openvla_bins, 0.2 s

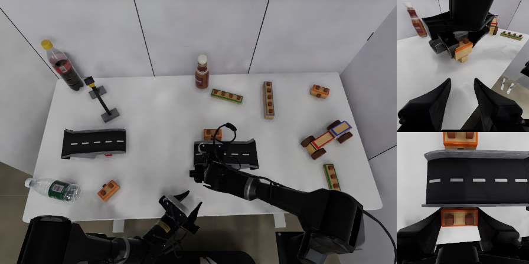R 46 135 808, 0 13 99, 100 2 0, 63. L -18 216 782, 56 -41 72, 77 59 -27, 47. Camera 852, 0 -43 -90

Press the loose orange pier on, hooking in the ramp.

128 127 129 128 128 128 131 128 128 128 128 128 128 122
